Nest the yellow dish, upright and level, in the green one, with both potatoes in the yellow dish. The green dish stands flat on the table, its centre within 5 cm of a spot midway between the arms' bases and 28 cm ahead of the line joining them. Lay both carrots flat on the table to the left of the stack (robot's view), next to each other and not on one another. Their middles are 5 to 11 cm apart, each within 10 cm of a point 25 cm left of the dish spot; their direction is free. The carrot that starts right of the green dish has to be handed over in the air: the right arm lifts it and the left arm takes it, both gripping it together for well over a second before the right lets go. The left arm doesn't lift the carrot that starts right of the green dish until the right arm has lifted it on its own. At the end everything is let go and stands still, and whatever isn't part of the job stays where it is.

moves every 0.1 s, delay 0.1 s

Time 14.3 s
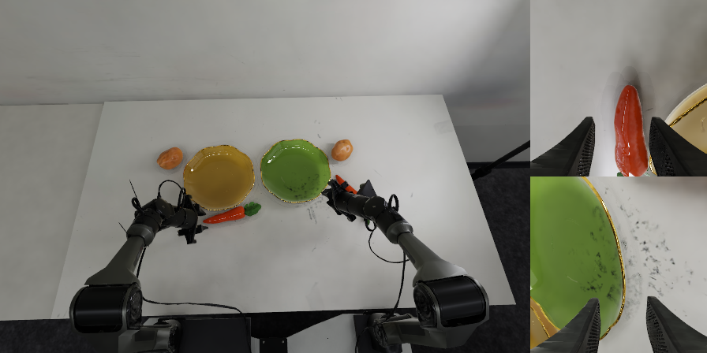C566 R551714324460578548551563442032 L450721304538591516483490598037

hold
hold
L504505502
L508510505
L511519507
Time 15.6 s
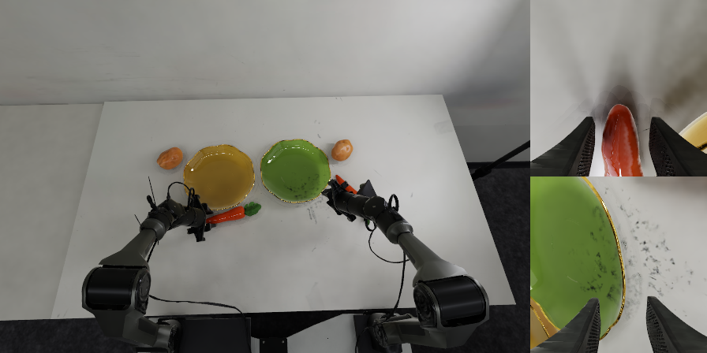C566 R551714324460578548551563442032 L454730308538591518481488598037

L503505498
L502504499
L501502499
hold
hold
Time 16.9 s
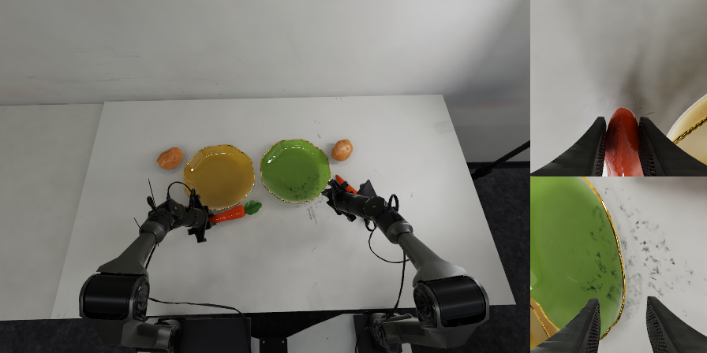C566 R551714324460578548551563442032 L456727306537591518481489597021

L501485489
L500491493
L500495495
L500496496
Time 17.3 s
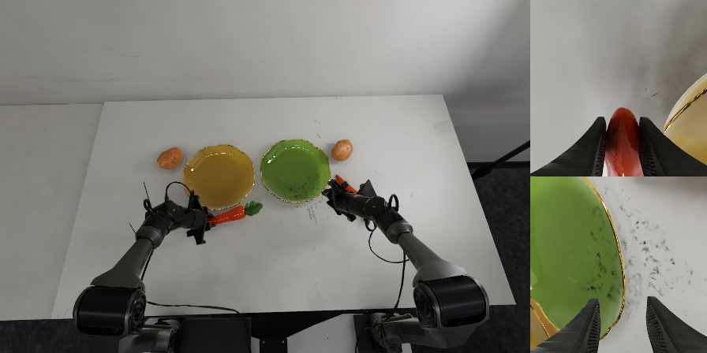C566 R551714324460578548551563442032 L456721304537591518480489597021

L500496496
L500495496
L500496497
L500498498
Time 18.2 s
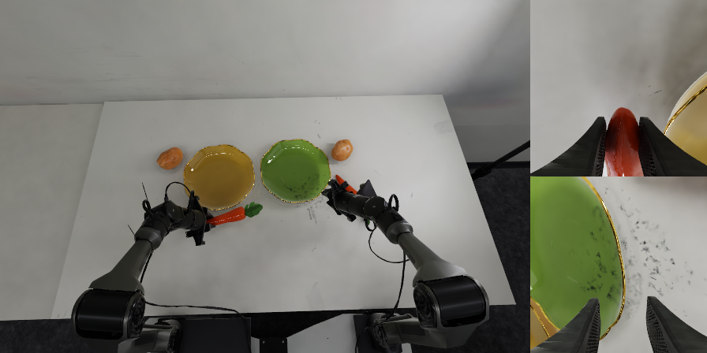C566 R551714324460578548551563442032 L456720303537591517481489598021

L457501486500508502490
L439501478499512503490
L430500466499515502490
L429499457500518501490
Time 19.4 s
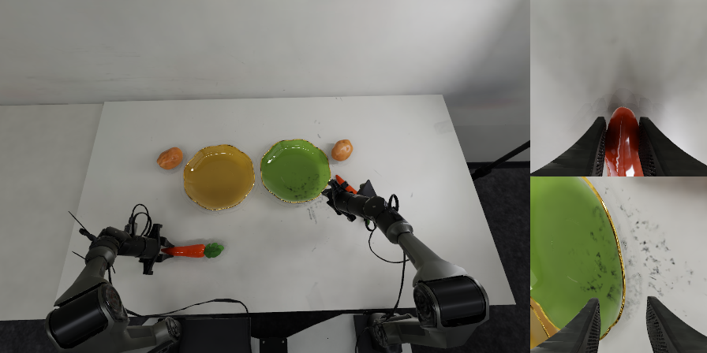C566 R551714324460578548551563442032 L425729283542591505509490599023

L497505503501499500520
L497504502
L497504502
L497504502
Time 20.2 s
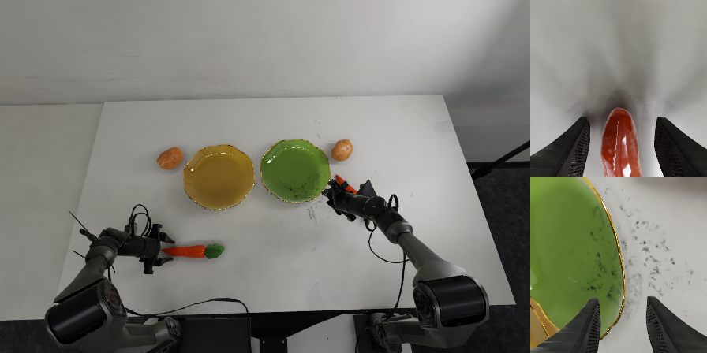C566 R551714324460578548551563442032 L424731283541591507508489599045

hold
R496508504 L497492499
R493516508 L493483499
R487527513 L490466509505505500488
R484533519 L488451520511511501488
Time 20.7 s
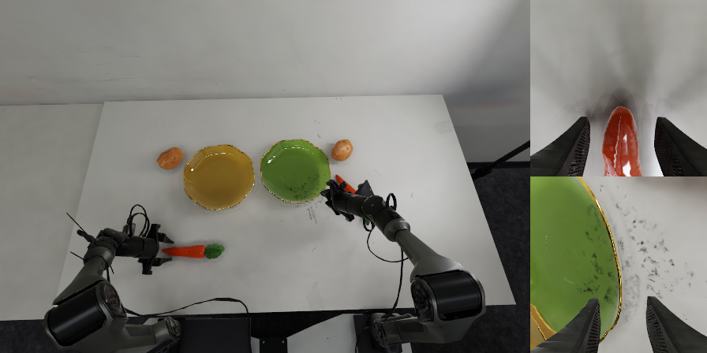C566 R550718325459578547551562441032 L423729283542591507507489599042

R485531520 L497458536519519502493
R487526518 L508470547524525502500
R492515511502500499468 L517481554527528503500
R497506506502500499468 L522486559529528504500
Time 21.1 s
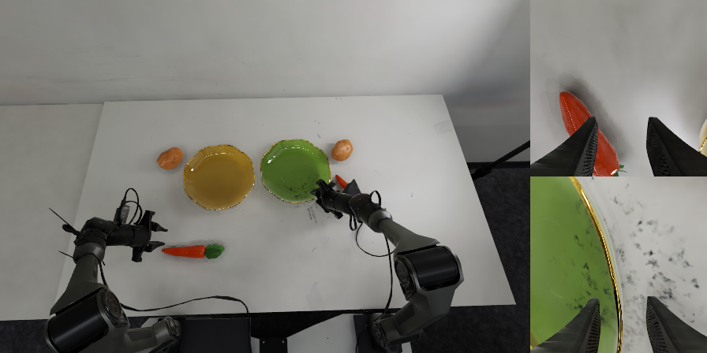C566 R545727330458578547551563441032 L421718292542590515522474594033

R500501503502500499482 L523488560529526506500
R501500502501500499494 L523487560530525507500
R501500501501501499494 L520488549524520506500
R501500501500501499494 L515489537519515505500
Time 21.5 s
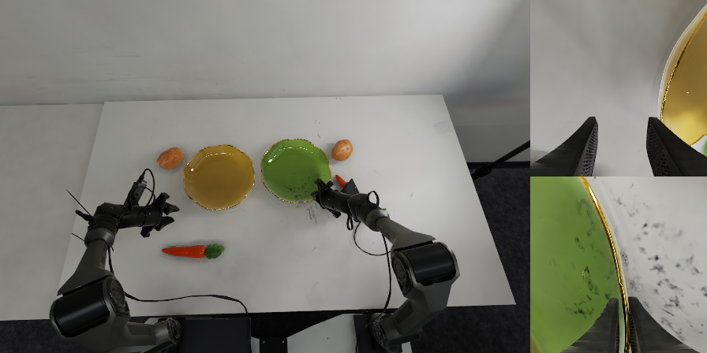C566 R544729331458577547551563442006 L429715312545584530551448568033

R501494501 L509492522511508503500
R501488501 L505494513506504502500
R501477500 L502495508503502501500
R500466501 L501495506503502501500
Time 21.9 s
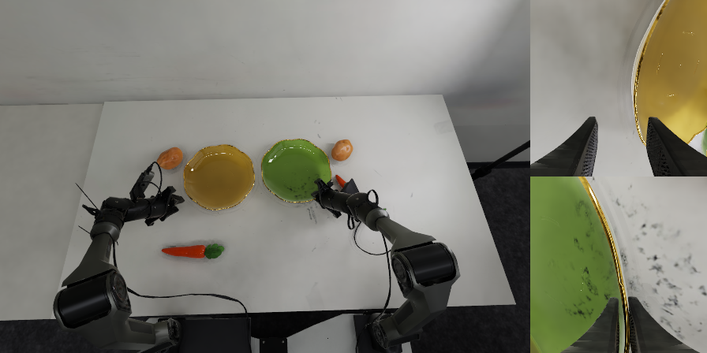C566 R545728331459578547551562441006 L432714318546582535558443557033

R499463502 L501495505503501501500
R498466502 L502495505
R498477501 L501495504
R499485501 L501496503
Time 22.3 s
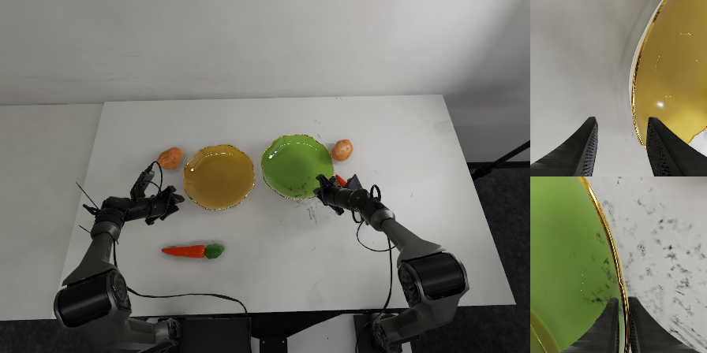C566 R545720331459579547552562441006 L432714318546582536559442556033

R499490502 L500497502
R499491502 L500498501
R499490503
R499490503
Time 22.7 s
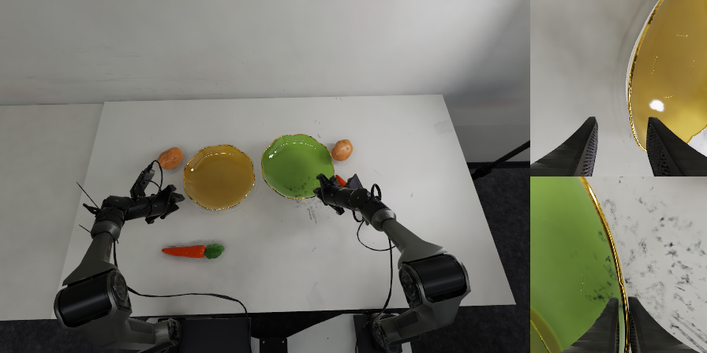C566 R544719330459579546551561440006 L432713319546581536559442556033

R499492502
R500495501
R500498500
R501499500
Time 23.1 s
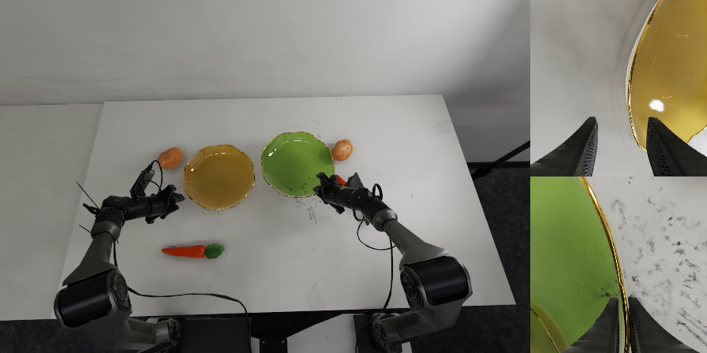C566 R544717331459578547551563441006 L432713319546581536559442556033

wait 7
R497499494500497499494 L504505505
R494498487500493499494 L508510510
R486497468499484497494 L514521515
R480498450498476496494 L518532517
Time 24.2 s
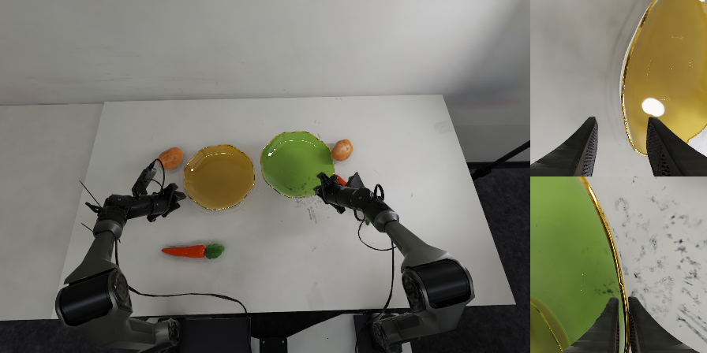C566 R544716330458578547553563444006 L433714321545581537560441555033

R475502435497470497494 L516533515
R474506427496466497494 L513530513
R476511425497465499494 L507519508
R478513425498466500494 L503511503
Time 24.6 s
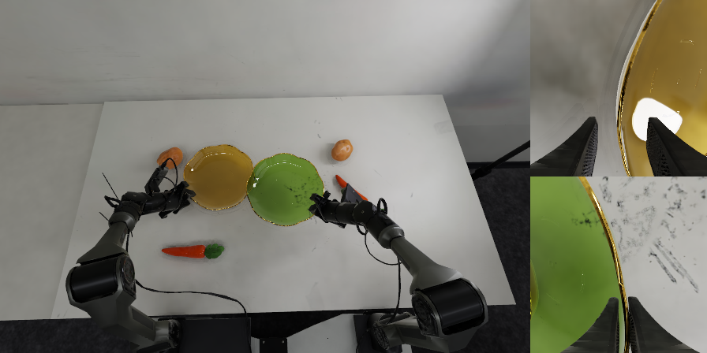C566 R537715310448580531571560463006 L438722326545581537560442555033

R482521441499473502494 L501506500
R486527456499481502494 L500505499
R491528474499490502494 L500505499
R496528486498495501494 L501505499
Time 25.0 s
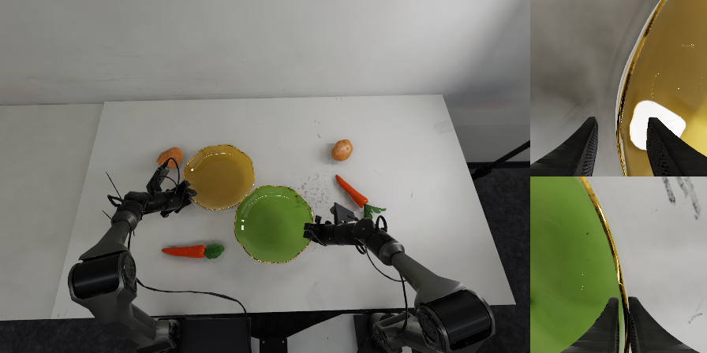C566 R532720292441579515578561485006 L439723327545581538560442555033

R499524494 L500505499
R500520496 L500503499
R500514495498500500522
R500511494497501500522
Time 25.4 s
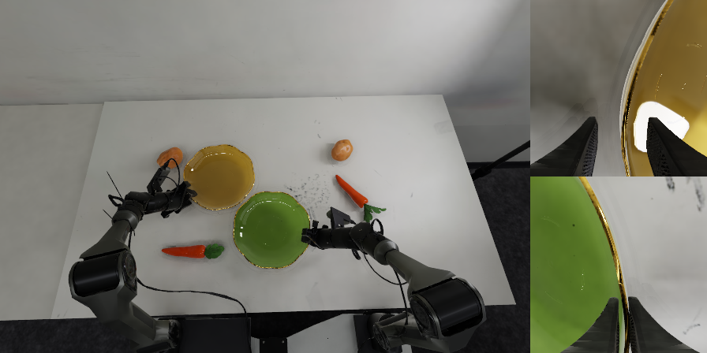C566 R532725291440579514578561488009 L439725326545581537560442555033

R501509493497501499516
R502510492496500499500
R502510491496500499500
R501510491496500499500
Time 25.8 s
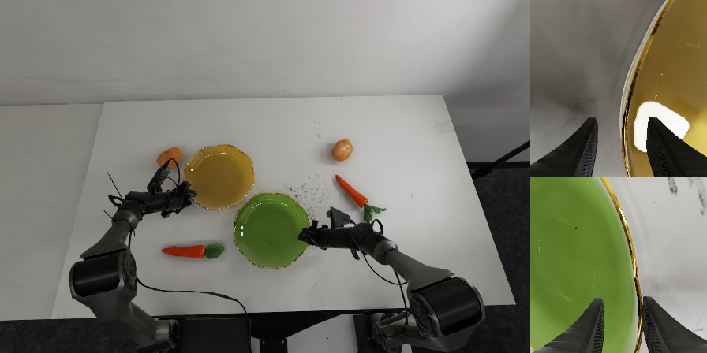C566 R531726292440578515577562487027 L439725326545581537560442555033

R501508493497500499500
R500505495
R500503497
hold
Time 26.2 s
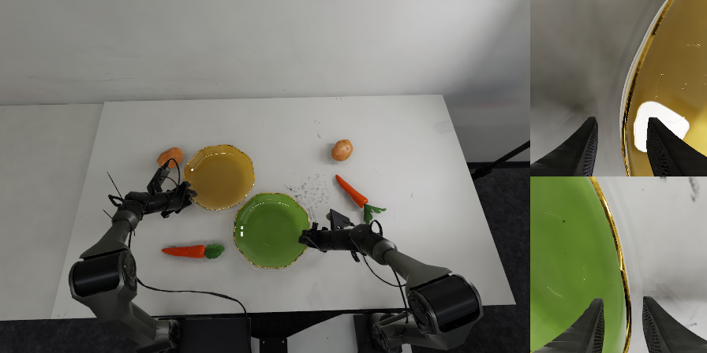C566 R532728290440579513578561486027 L439725326545581537560442555033

hold
hold
hold
R506491500 L500500500499501500468
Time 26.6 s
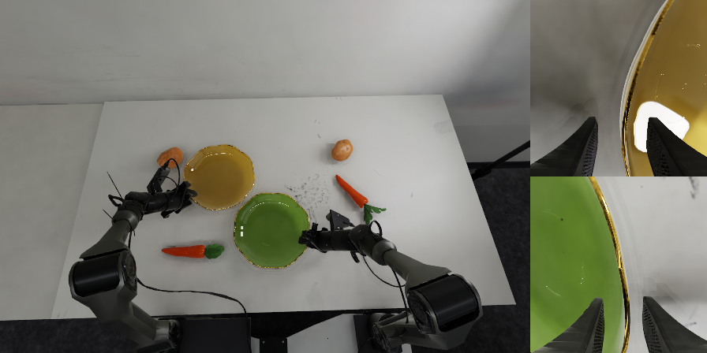C566 R532728290441579513578561486027 L439725326545581537560442555033

R511482499 L500501500499501500468
R520467516500501498540 L501501499499501500482
R524457533500502497540 L501501498499501499494
R524461557500504494540 L501500498499500499494
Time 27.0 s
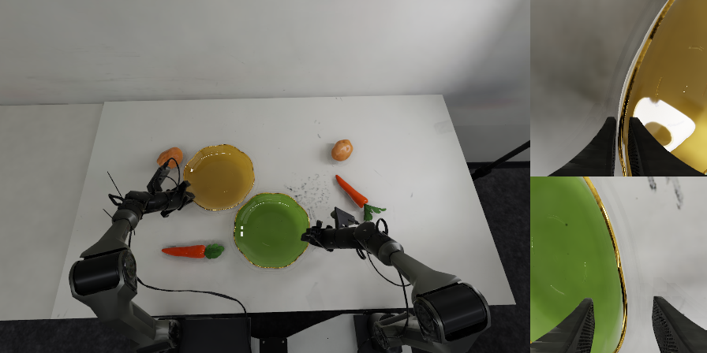C566 R535723292442580513579560485050 L438725327545582537560442555007

R523470570500505492532 L501500498499500499494
R525481576499508489520 L501494498
R529487577499510488507 L501489499
R535489576500513486500 L501476499
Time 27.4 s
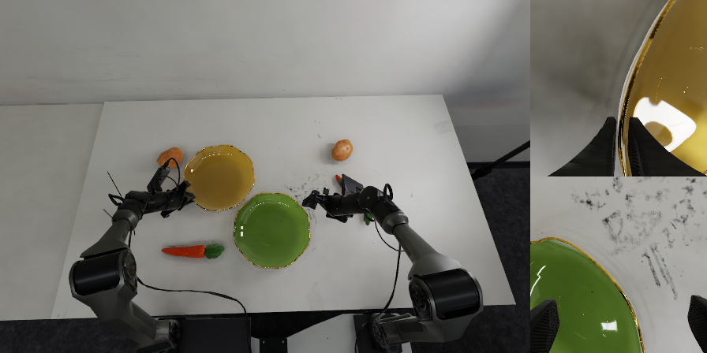C566 R541713316449584518583553482092 L439725326545582536560443556007

R541490575501515486500 L500464501
R547489573503517485500 L500462502
R551488571504519484500 L500466503503500500494
R555487566505521484500 L499477503503499500494
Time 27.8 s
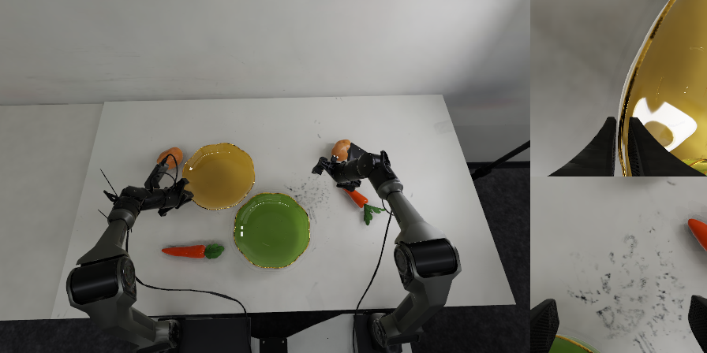C566 R552711342466590527586541470092 L439718326545582534560444557007

R557486562506523485500 L499485503
R549487547505520488500 L499489504503499500494
R540489533504516491500 L499489504503499500494
R524492516502509495500 L499489504503499500494
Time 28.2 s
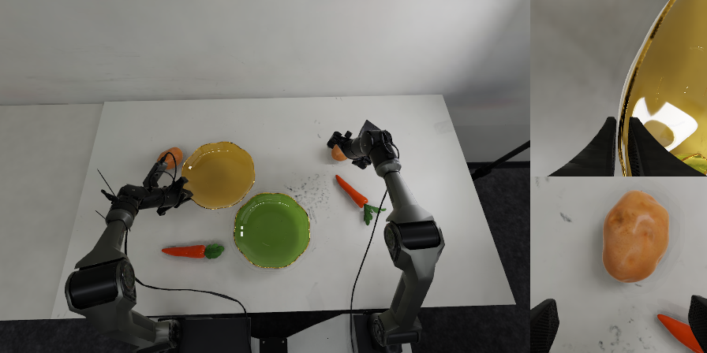C566 R566709362486592538584531455092 L439716326545583533560444557007

R514493507501505497500 L499490504503499500494
R508494502501503499500 L499491504
R507494501 L499494503
R507494501 L500497502
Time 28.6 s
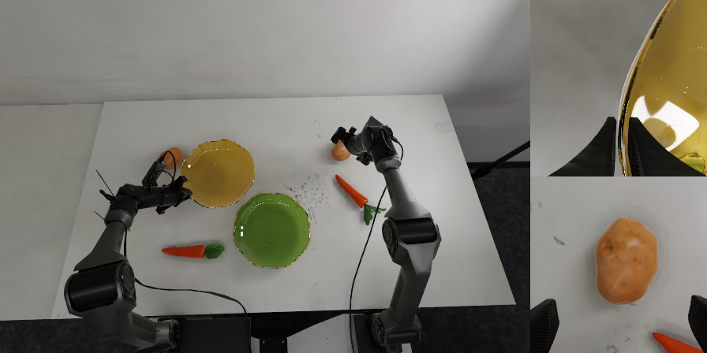C566 R569709365490592539582529452092 L439714326545582535561443555007

R507494501
R506494501
R504494501
R502495501
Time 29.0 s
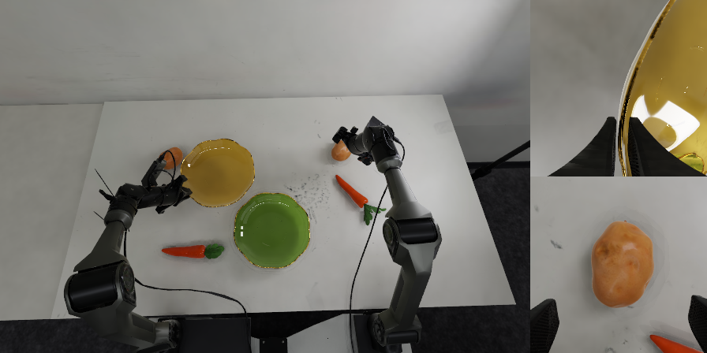C566 R571709365491592539582529450092 L439713326545582536561443555007

R500495501
R500497500
R500498500
hold
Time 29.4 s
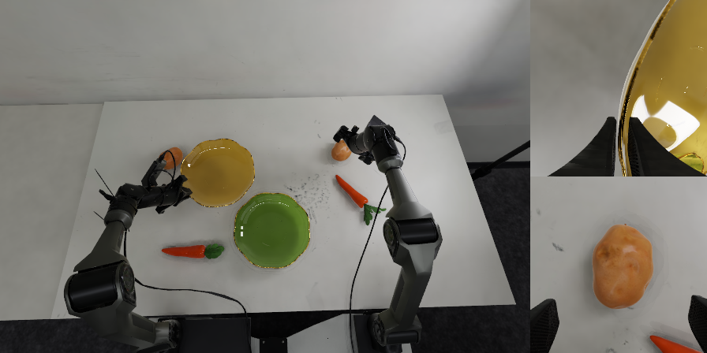C566 R571708365492591540582529450092 L439713326545582536561443555007

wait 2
L507498497500503500494
L514495494500505500494
L531490484500513500494
L547486475499520501494
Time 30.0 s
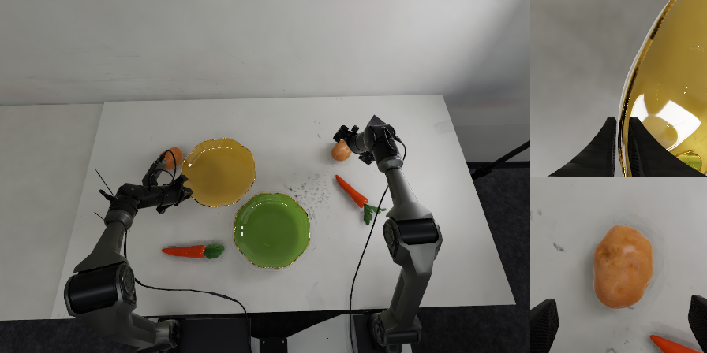C566 R571708365491591540582529450092 L441712326546581535561442554007

L558487462498527502494
L561490453497530503494
L558495445497532503494
L555500441497533503494
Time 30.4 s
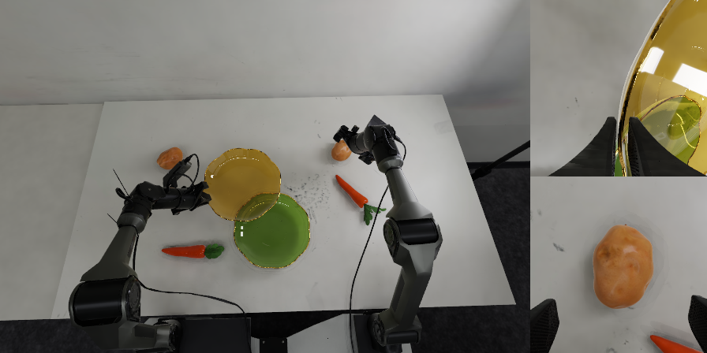C566 R571708365491591540582529450092 L459706317553582522573442536007

L546511444498530503494
L538519448498527503494
L522526465498518503494
L510528480499510502494
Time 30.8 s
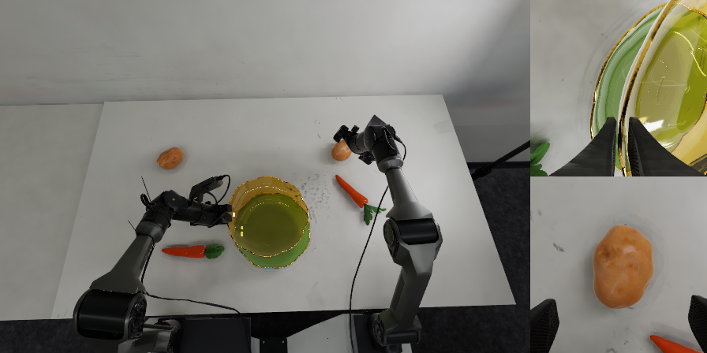C566 R571708365491591540582529450092 L474707304556583505581444515007

L502521492500504502494
L500516497
L500511499
L501509498
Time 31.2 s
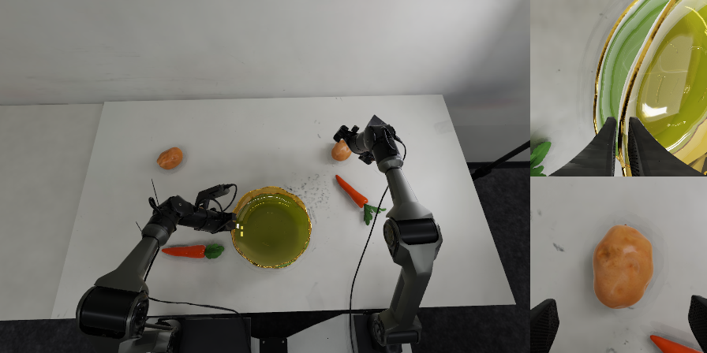C566 R571708365491591540582529450092 L476711299555583501583445508007

L501509497
L501508497
L500507497
L500505498
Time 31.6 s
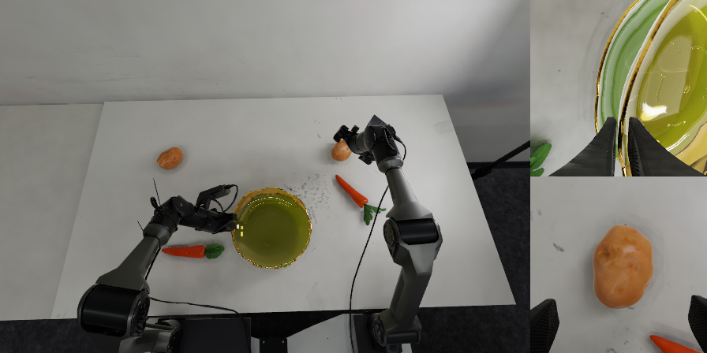C566 R571708365492591540582529450092 L477713299555584500583445508007

L500502499
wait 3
L501504501
L503508501
L504512502
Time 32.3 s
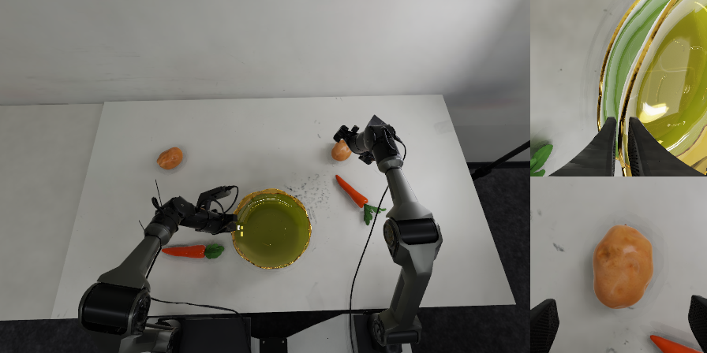C566 R571708365492591540582529450092 L477714299554584500584446508007

L504515502
L503514502
L501512501
L500507500
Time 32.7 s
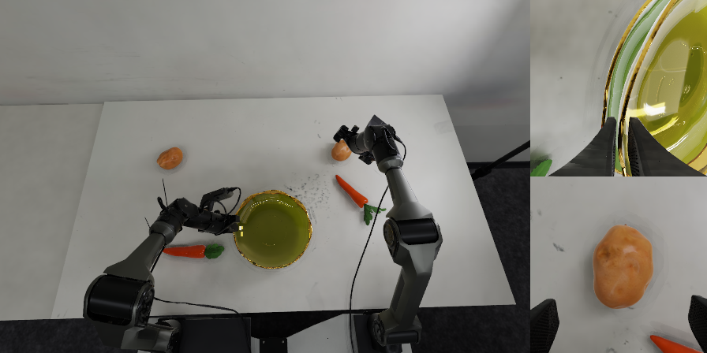C566 R571708365492591540582529450092 L478718299554584499584446508007

L500503500
hold
hold
hold
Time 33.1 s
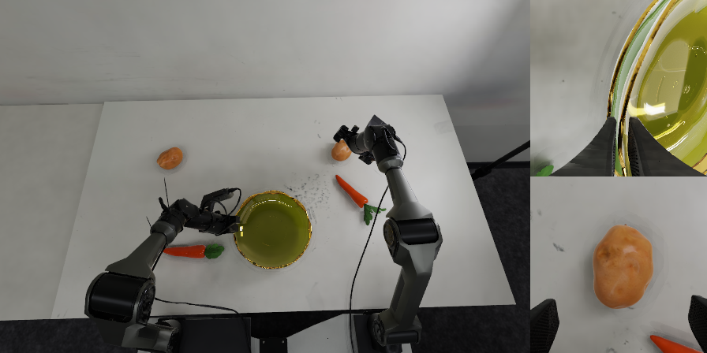C566 R571708365492591540582529450092 L478720299555584500584446508007

R499507503500501500500 L502498500500501499514
R499514506500502500500 L504495500500501499512
R499526511500504501500 L497491500500501499509
R498536516500505502500 L488488500
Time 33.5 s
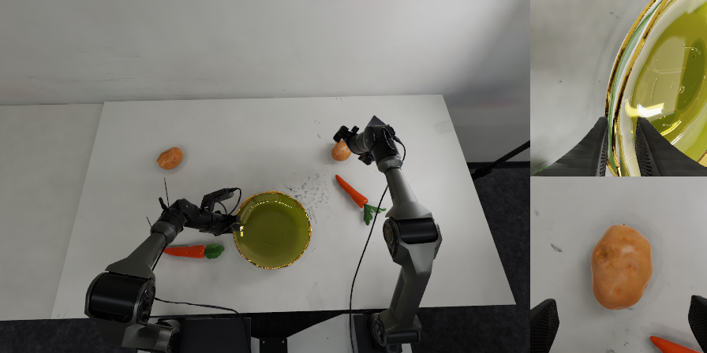C566 R571710365492592539581529449092 L479719300555583500583445508018

R497541519501505502500 L481481500
R497540521502505502500 L476476500
R496533519502504502500 L467476515507507506540
R496525517502503502500 L460477530513513511540
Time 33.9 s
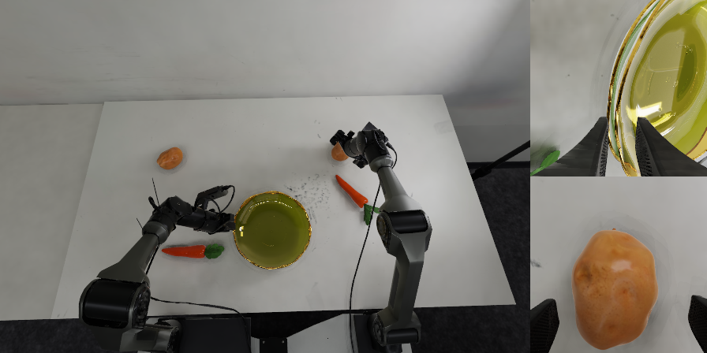C566 R572721369492592538577530444092 L475715300556583500582444507018

R496514512502501501460 L454485547519519516540
R496505508503500500460 L451494556521523520540
R496501506503500500460 L448501559521524523531
R496500505502500500460 L445502560520525524515
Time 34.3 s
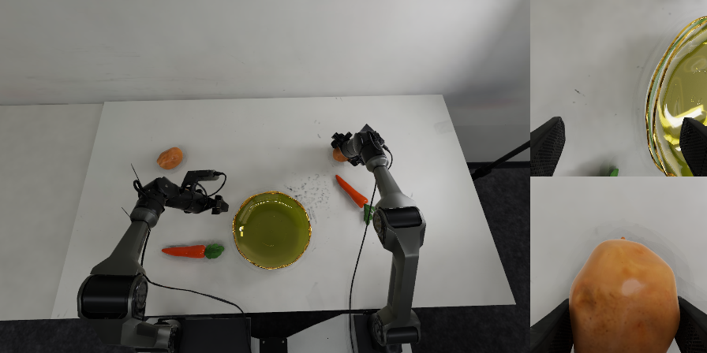C566 R572728372492592538575531441065 L464708313546589508588456484081

R497501504502500500460 L442500560519524526500
R497501503501499500460 L439498559518524527500
R497495503501499500460 L436497557517523528500
R498490502 L434495555516523529500
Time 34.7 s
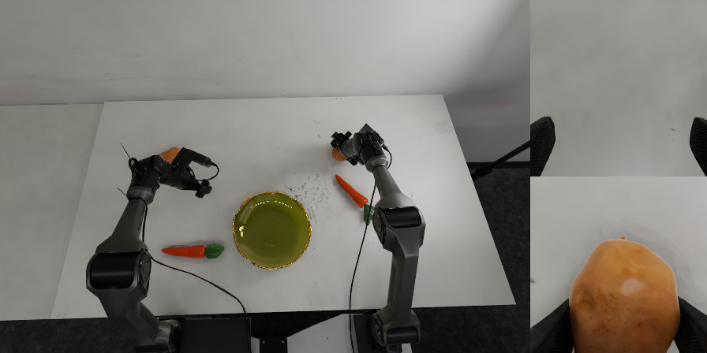C566 R571728373492592540575532441063 L447708334523595520586490450095

R499477501 L434493551513521529500
R500467499 L435491547512519529500
R500467497 L447492535508514524500
R500470497 L459493524505510518500
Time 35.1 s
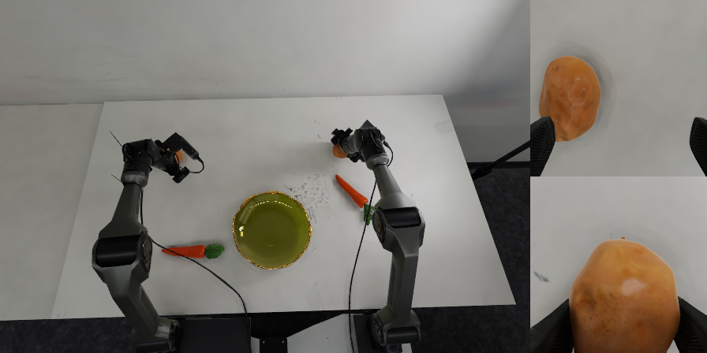C566 R571724373492591540575532442063 L431708348504595530572518433095

R500480498 L474496513503505511500
R500489498 L484497505501502506500
R500493498 L490499501500500504500
R500494498 L491498501
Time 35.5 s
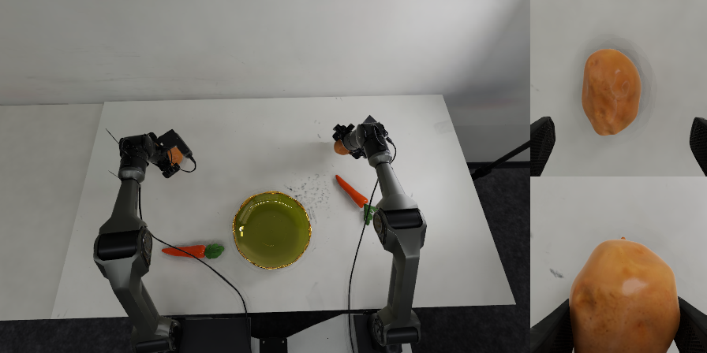C566 R571717373492591540575532442063 L423707353495594534562530427095

R500494498 L491498501
R500494498 L491498501
R500495499 L494499500
R500496500 L496500499
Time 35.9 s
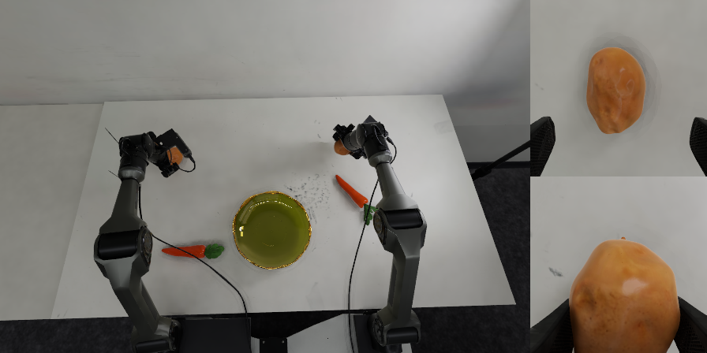C566 R571717373492592539575532442063 L422707354493594535561531427095

R500497500 L497500499
hold
hold
hold
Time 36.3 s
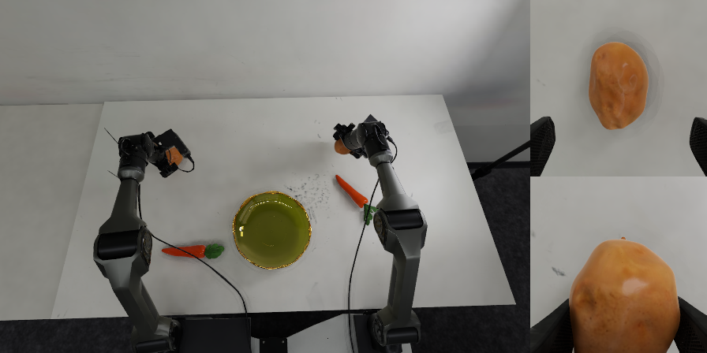C566 R571716373492591540575532442063 L421707354492594534561532427095

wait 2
R491499496
R482497492
R461493481499499500490
R443491473499498500490
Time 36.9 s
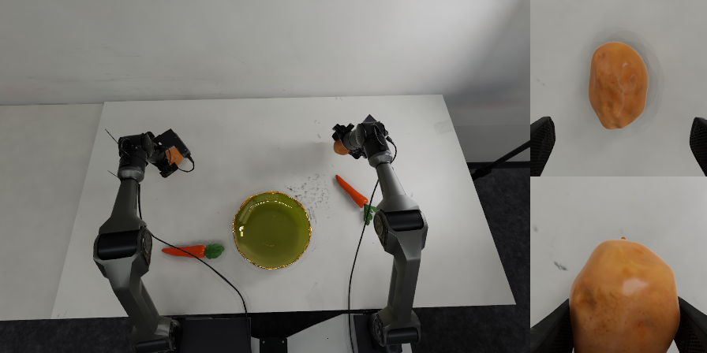C566 R568715371492592539575531442063 L421707354492594534561532427095

R433489465500497500490
R431489461500498500490
R435491456501498500490
R438493452501498500490
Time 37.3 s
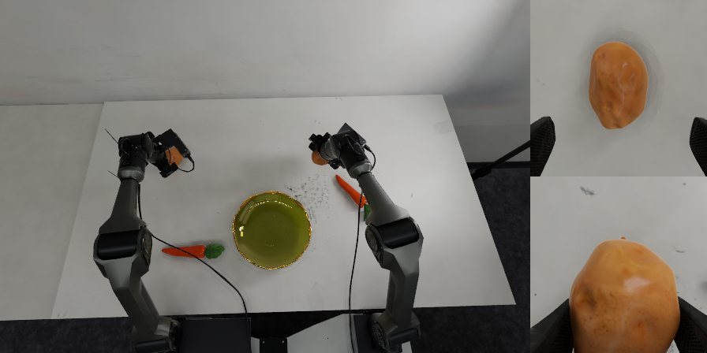C566 R546710358490592537578530445063 L421707354492594534561532427095

R444496447501498500490
R447498443501498500490
R451501439502497500490
R455503436502496501490
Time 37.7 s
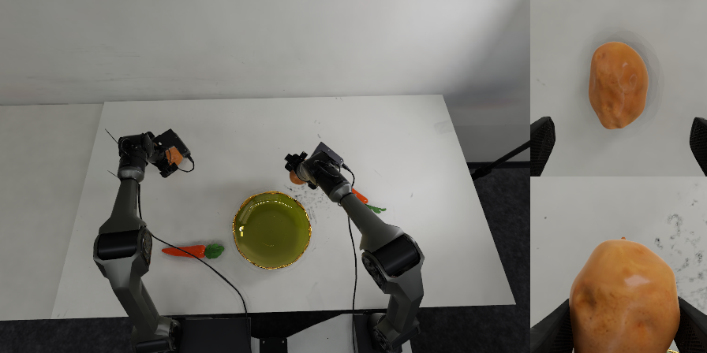C566 R527708339489593536581529449063 L421707354492594534561532427095

R462507434502496501490
R467510433502495501490
R477521449502497501490
R485531465502498501490
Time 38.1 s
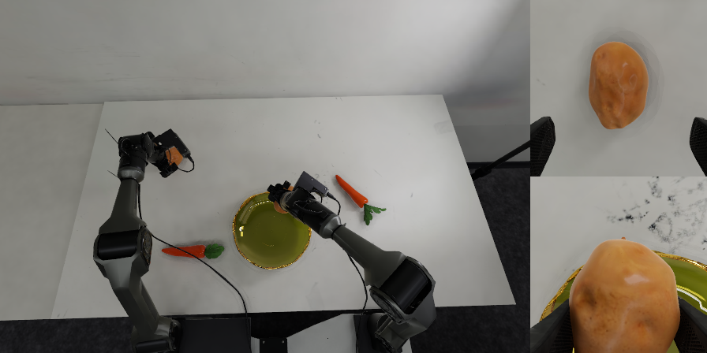C566 R515709316487592537584530454063 L421707354492594534561532427095

R493535483
R497534493
R498527499
R499524500
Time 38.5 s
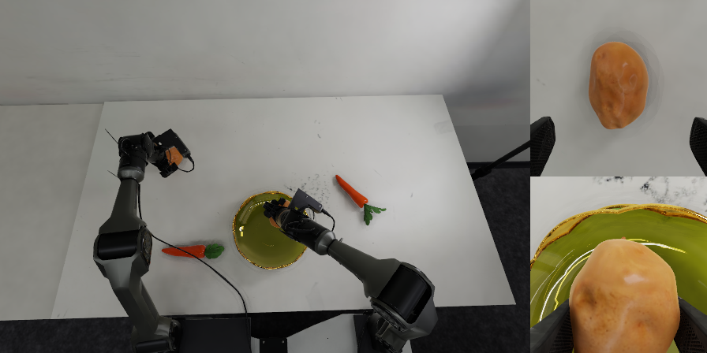C566 R513717309486591538584532456063 L421706354492594534561532427095

R499517499499499500516
R500512498499499500516
R500509498499500500514
R501509498
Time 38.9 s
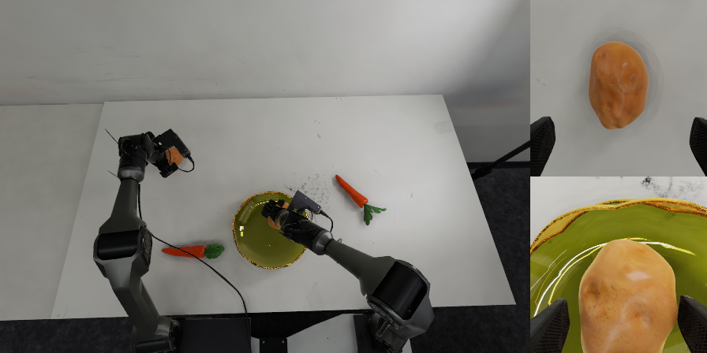C566 R512720309485591539584533456077 L421706354492594534561532427095

R501509498
R502509498
R501508498
R501505499
